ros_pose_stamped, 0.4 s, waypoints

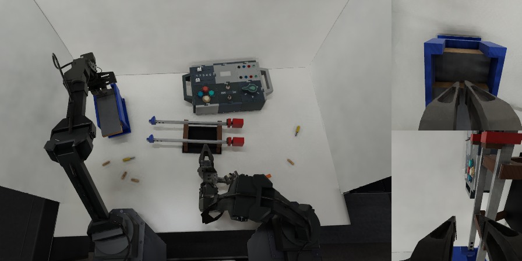R 277 -11 138, 100 -3 -5, -5 -6 -100, 27. L 524 389 158, 11 3 -99, 26 -96 0, 4. Camera -20 32 1017, 39 -1 -92, -4 -100 -1
right_pose: {position: {x: 0.2775, y: -0.0108, z: 0.1379}, orientation: {x: -0.522, y: 0.503, z: -0.509, w: 0.464}}
right_gripper: {position: 0.0268}
left_pose: {position: {x: 0.5241, y: 0.3892, z: 0.1577}, orientation: {x: -0.989, y: -0.133, z: -0.058, w: 0.006}}
left_gripper: {position: 0.0035}

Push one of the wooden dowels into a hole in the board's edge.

right_pose: {position: {x: 0.2773, y: -0.0309, z: 0.1437}, orientation: {x: -0.706, y: 0.385, z: -0.463, w: 0.372}}
right_gripper: {position: 0.0264}
left_pose: {position: {x: 0.4285, y: 0.3671, z: 0.1768}, orientation: {x: -0.940, y: -0.226, z: -0.255, w: 0.007}}
left_gripper: {position: 0.0399}
